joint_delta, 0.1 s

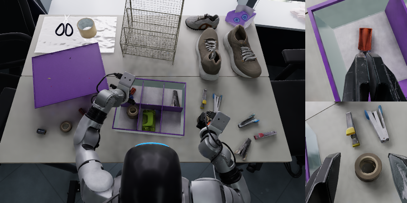R joints -5 -44 -3 -45 92 28 -73, 278 -222 95, 81 -23 -54, -42 -87 -26, 50. L joints -67 37 -30 18 -63 71 15, 401 105 57, 56 -19 -81, -41 -91 -8, 0. Camera -2 7 851, 41 -1 -91, 1 -100 1

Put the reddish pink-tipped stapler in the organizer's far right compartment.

R524482443535525488488499
